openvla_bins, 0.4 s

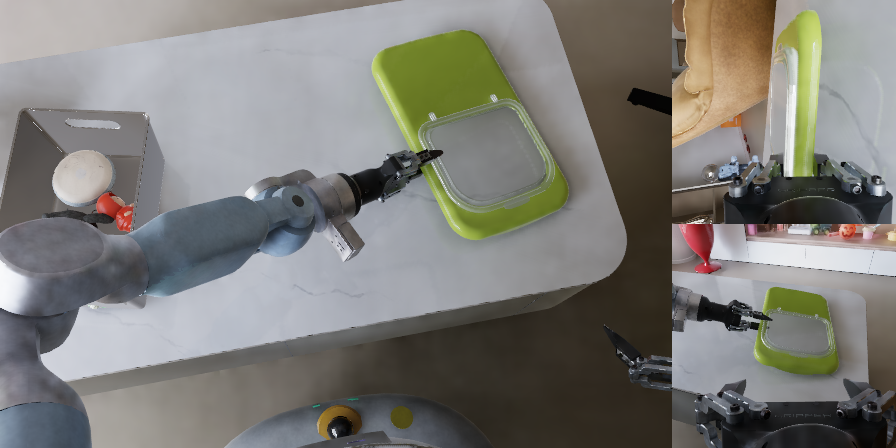R 366 100 782, -37 -50 78, 89 -42 15, 104. L 159 -105 1050, 80 -35 48, -30 46 83, 29. Camera 1016, 0 -31 -95

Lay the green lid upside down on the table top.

128 128 128 128 128 128 255 133 111 85 143 151 119 0
